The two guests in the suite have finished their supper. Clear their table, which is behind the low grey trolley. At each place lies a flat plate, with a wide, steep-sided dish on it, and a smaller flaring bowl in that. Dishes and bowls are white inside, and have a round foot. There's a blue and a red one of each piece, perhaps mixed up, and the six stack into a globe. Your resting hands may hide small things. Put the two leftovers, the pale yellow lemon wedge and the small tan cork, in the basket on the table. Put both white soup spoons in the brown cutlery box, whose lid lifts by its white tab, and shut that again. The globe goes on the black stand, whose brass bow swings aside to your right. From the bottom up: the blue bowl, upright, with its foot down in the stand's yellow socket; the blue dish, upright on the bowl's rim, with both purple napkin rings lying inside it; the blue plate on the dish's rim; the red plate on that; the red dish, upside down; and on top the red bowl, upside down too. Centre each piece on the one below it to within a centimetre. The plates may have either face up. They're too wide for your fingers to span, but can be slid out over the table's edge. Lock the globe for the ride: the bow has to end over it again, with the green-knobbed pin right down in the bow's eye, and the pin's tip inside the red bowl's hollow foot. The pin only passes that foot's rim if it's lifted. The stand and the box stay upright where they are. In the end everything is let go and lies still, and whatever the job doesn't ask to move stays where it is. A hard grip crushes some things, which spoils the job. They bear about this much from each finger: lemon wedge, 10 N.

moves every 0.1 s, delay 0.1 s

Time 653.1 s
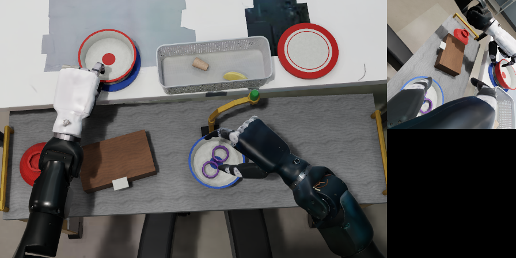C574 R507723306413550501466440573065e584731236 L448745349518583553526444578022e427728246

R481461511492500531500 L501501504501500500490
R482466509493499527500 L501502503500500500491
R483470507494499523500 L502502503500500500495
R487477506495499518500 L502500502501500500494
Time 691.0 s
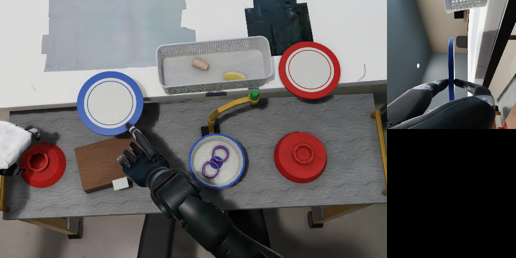C574 R468738316444485581491599512007e539731242 L409755309497600493547508588066e387705225

R536497455502494503498
R538499455502493503498
R543503458500493502498
R547506461499494500498
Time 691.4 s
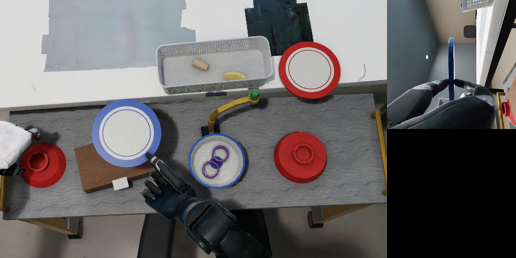C574 R479735302438480575484598513007e554737233 L409755309497600493547508588066e387705225

R552509468497496497498
R553511472496496495498e562495485
R556514481496497494498e566488493
R559517488496498492498
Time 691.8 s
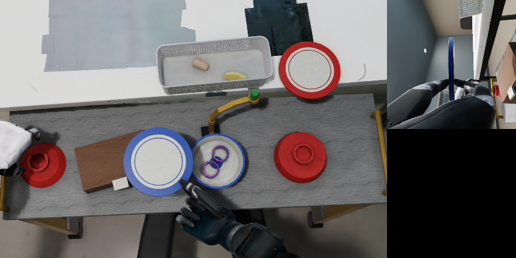C574 R497739290431486571487599506007e575736226 L409755309497600493547508588066e387705225

R559521499497499492498
R555524504497498493498e560473502
R550528513498498495498e554470509
R549529520499497495498
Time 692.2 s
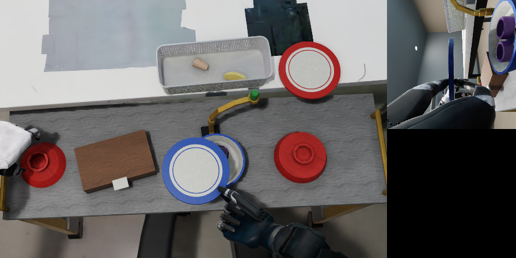C574 R516747291428493569492600501007e594729226 L409755309497600493547508588066e387705225

R539526522500497496498
R528524519500498497498
R514519512
R505517505e503495507
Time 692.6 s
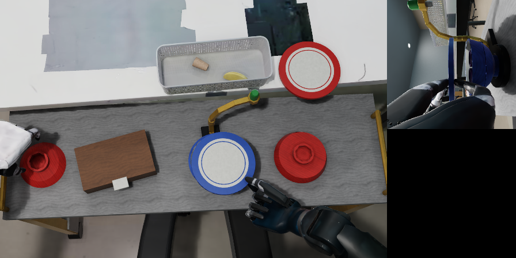C574 R528758298426497567496600500007e603723230 L409755309497600493547508588066e387705225

R500510501e503495507
R501505502
R501499504
R501499502
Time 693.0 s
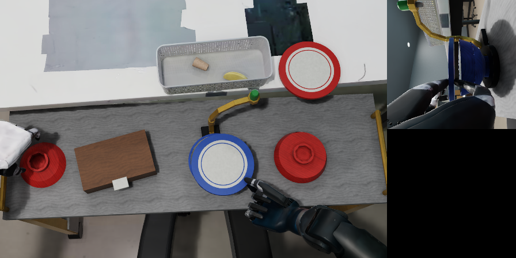C574 R527761298425497567496600500007e603722231 L409755309497600493547508588066e387705225

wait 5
R499501500
hold
R500505500
R500508501
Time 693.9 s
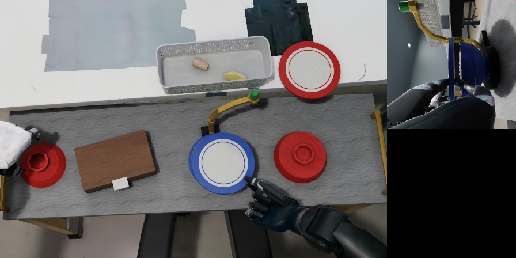C574 R527760299426496567495600501007e603722232 L409755309497600493547508588066e387705225

R500510500e501497506
R499510499e502496506
R500506500
R501503501
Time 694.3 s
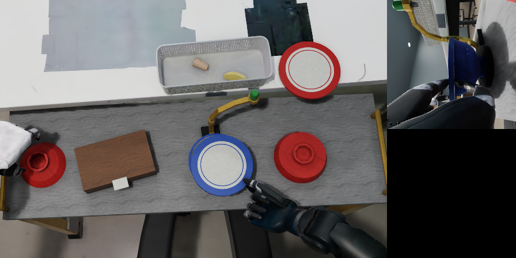C574 R526764298425496566495600501007e603722233 L409755309497600493547508588066e387705225

R501502501
hold
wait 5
R500501499500500499514
R501501498500500499505
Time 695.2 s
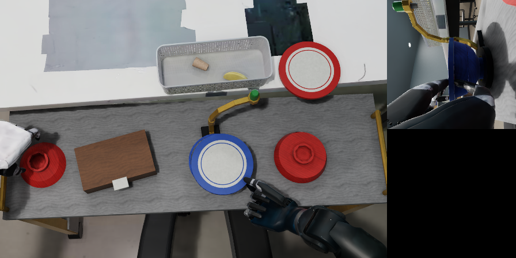C574 R526764299426496567495600501007e603722233 L409755309497600493547508588066e387705225

R502500498500500499512
R503500498500500500510
R504500497500500500518
R504501496500500499515
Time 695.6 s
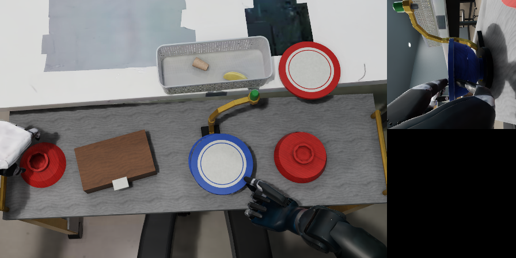C574 R527764299426496567495600501020e604721233 L409755309497600493547508588066e387705225

R505500494500500499512e508494500
R506500492500500500507e509493499
R509500492500500500505
R511500493
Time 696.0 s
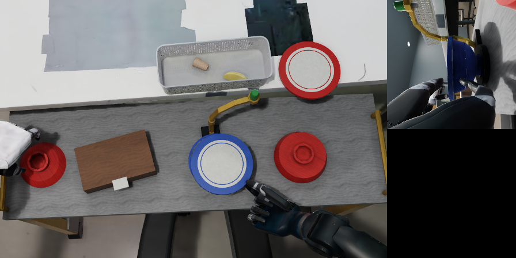C574 R529764296425496566495600501026e606720232 L409755309497600493547508588066e387705225

R508501494
R505502495
R502500496
R500500497
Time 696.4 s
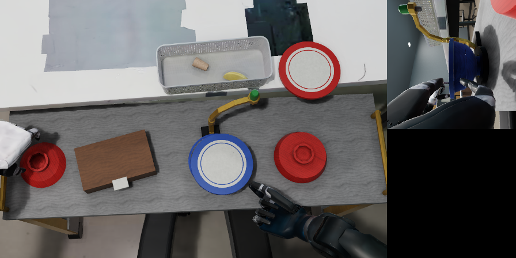C574 R531764295426496567496600501027e608718231 L409755309497600493547508588066e387705225

hold
hold
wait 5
R500499500500500500496
R499499500
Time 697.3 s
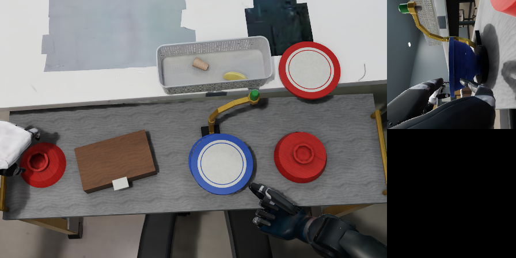C574 R531764294425496567495600501027e608718231 L409755309497600493547508588066e387705225

R498499500500500499487
R496499500500500499488
R495499500500500500488
R495499500500500500494
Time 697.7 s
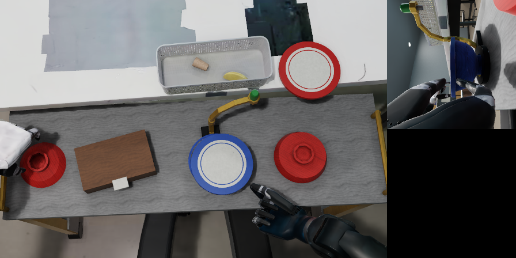C574 R531763295426496567496600501010e608719231 L409755309497600493547508588066e387705225

R494499502500500500493
R493500504
R492500506
R491500507
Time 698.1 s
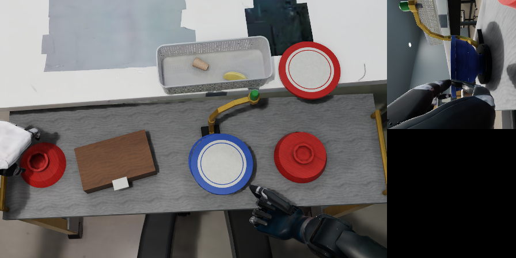C574 R528763296426495567495600502000e606720232 L409755309497600493547508588066e387705225

R492500507
R493500507
R495500505
R496500504
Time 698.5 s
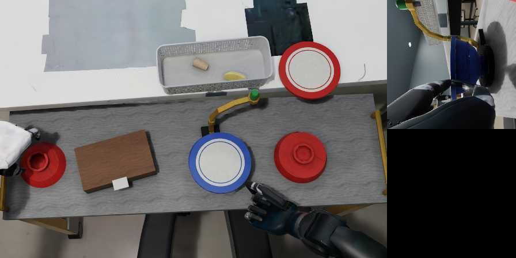C574 R526763297426495567495600502000e605720233 L409755309497600493547508588066e387705225

R498500502
hold
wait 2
R498500502
R497500503
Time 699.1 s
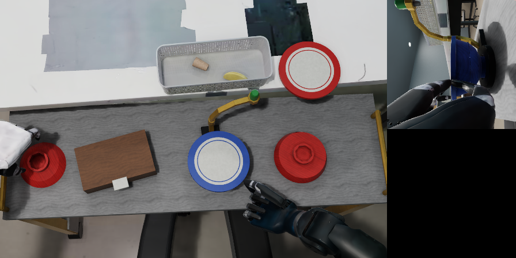C574 R526763298426496567495600502000e604721234 L409755309497600493547508588066e387705225

R497500502
hold
hold
hold
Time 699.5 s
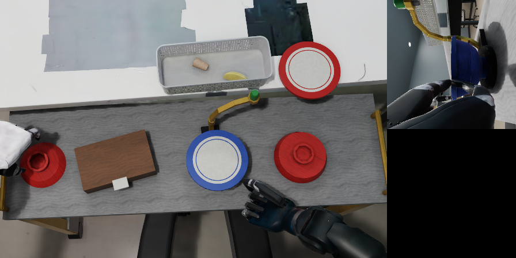C574 R525762298426495567495600502000e605720233 L409755309497600493547508588066e387705225

hold
R501500499
R502500499
R506499495
R510497491
R518491492501503500500
R527488493501506499500
R537484500503510498514
R544484506503513497509
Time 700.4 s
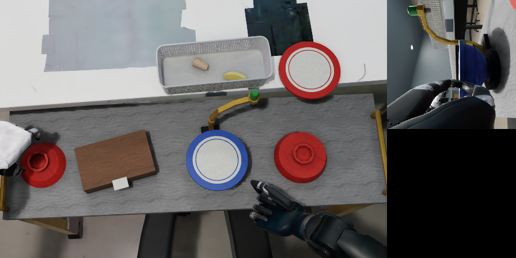C574 R533757297431494572495600504001e609718230 L409755309497600493547508588066e387705225

R550487519503518496517
R552488528504522497513
R548491537504524499519e492510492
R542495541503524500515e481519498
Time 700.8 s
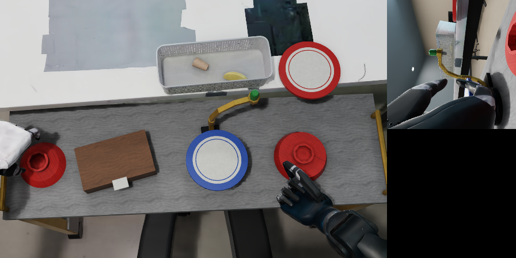C574 R553751309454491588502599511019e611717227 L409755309497600493547508588066e387705225

R532499542502523502510
R520500541502520504505
R512498539502517504500e465522517
R507495537502514504500e462521517
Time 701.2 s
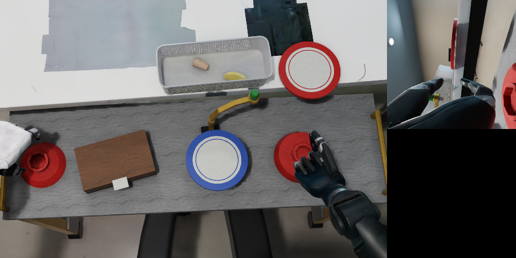C574 R566752327486489598504599512026e602724230 L409755309497600493547508588066e387705225

R498499526500509505500
R494500519500506504500
R497497512501504502500e479510505
R499496508e481510500
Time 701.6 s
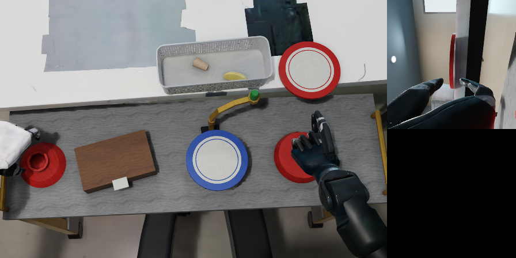C574 R567751334495488599501599512026e593728234 L409755309497600493547508588066e387705225

R495500502
R496502499
hold
hold
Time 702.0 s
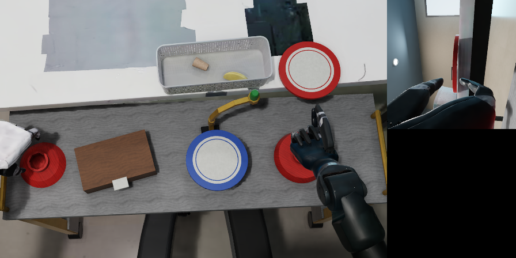C574 R565751335495488599500599512026e590729234 L409755309497600493547508588066e387705225

hold
hold
hold
R500500501
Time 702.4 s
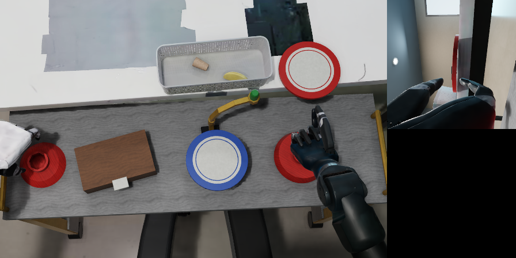C574 R565751335495488599500599512026e590730234 L409755309497600493547508588066e387705225

R500500503
R500500509
R500499514e487503509
R498497518e484502513
R495498519
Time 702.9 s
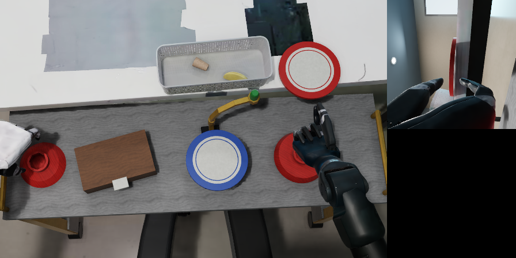C574 R567752338495488599501599512026e588730236 L409755309497600493547508588067e387705225

R495499517
R498496515
R498495510
R497496506
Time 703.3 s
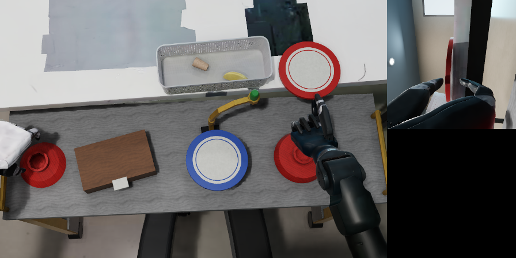C574 R566752343495489599502599511026e585729240 L409755309497600493547508588067e387705225

R497498503501500501471
R498498502501500501471e495502501
R498498502501500500493
hold
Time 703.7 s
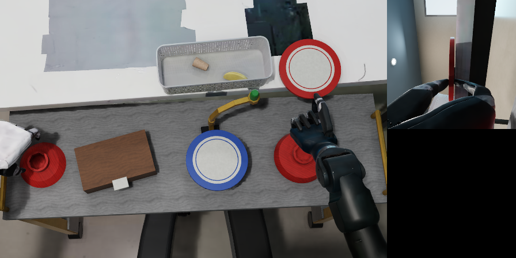C574 R566752344495488599501599512007e584729241 L409755309497600493547508588067e387705225

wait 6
R501499499
R501498499
R501493496
R502487493500499500498
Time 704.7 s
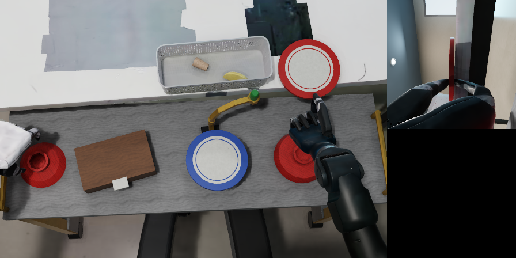C574 R564751343494489599501599511007e585729240 L409755309497600493547508588067e387705225

R506485483500496500498
R510486474499493500498
R511489461498489499498
R508490453498487498498
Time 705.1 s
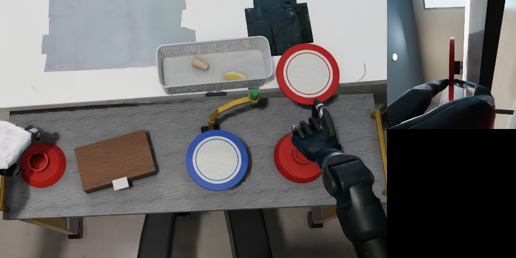C574 R564744332482489598498599511007e593728232 L409755309497600493547508588067e387705225

R501494449498486497497
R494497447498485497497
R483501449498484498497e533483469
R476504452497484498497e530482476
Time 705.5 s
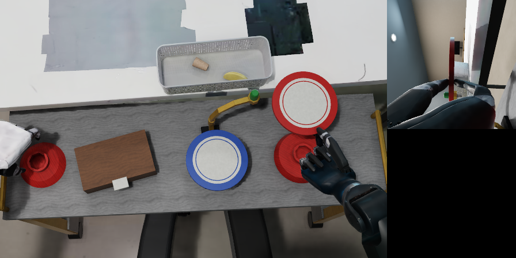C574 R560742315463491593498600509007e602726222 L409755309497600493547508588067e387705225

R472505459497484497497
R467505466498484498497
R459509472499484499497
R455512478499484499497e501498511
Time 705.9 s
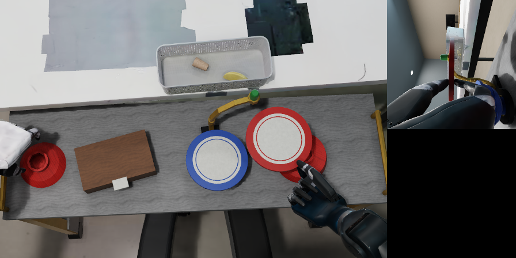C574 R548745301444496583500600505007e608722219 L409755309497600493547508588067e387705225

R453514486498484500497e499498523
R456511497499485500497
R466510505501489500497
R472511506501491501497
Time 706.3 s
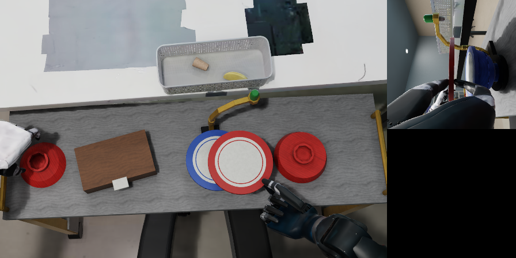C574 R532753296429500571501600501007e606722224 L409755309497600493547508588067e387705225

R482512504501495501497e498497518
R492512503e502495514
R500508504
R503503505
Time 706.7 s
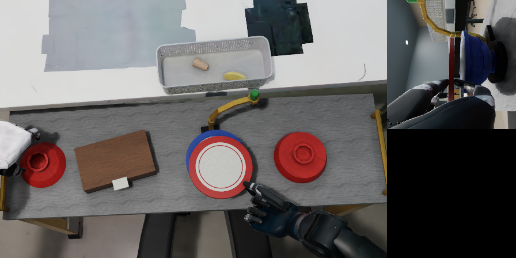C574 R526758296425498566499600501007e603723229 L409755309497600493547508588067e387705225

R502500503
R501498502
R501498502
R500498501
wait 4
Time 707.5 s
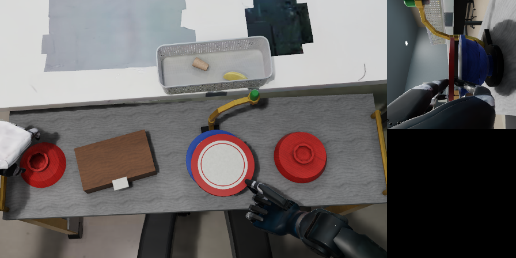C574 R527758297426498567499600502007e603723229 L409755309497600493547508588067e387705225

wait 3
R501501500
R501502501
R501505501
R502507502
R501509501e503496507
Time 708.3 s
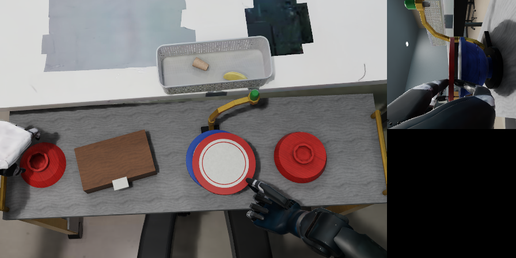C574 R528759298427498568499600502007e604723230 L409755309497600493547508588067e387705225

R500509500e503495507
R501505501
R502502503
hold
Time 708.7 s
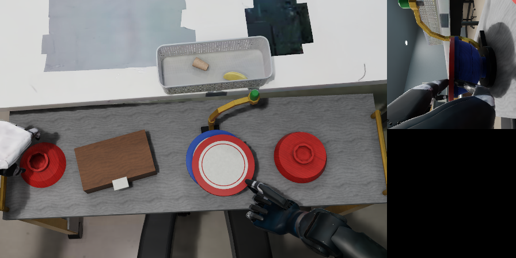C574 R527761297426498567499600502007e604722231 L409755309497600493547508588067e387705225

hold
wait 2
R500501499499500500514
R501501498499500500505
R502500498499500500511
